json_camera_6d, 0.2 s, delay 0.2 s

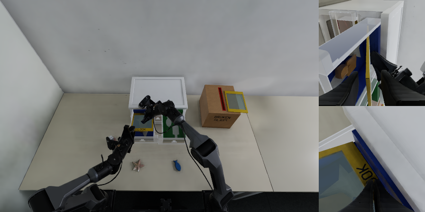R -79 43 996, -51 17 84, 57 -67 48, 0. L -141 128 881, 23 -51 83, 3 -85 -53, 26. Camera 1055, 2 -57 -82
{"right": {"position": [-0.079, 0.043, 0.996], "rotation": [-0.646, -0.721, -0.251, 0.566, -0.673, 0.476], "gripper": 0.000}, "left": {"position": [-0.141, 0.128, 0.881], "rotation": [-0.974, -0.141, 0.179, 0.026, -0.850, -0.527], "gripper": 0.026}}

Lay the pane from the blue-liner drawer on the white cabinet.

{"right": {"position": [-0.079, 0.044, 0.996], "rotation": [-0.648, -0.720, -0.250, 0.565, -0.674, 0.477], "gripper": 0.000}, "left": {"position": [-0.137, 0.126, 0.885], "rotation": [-0.971, -0.147, 0.186, 0.030, -0.853, -0.520], "gripper": 0.000}}
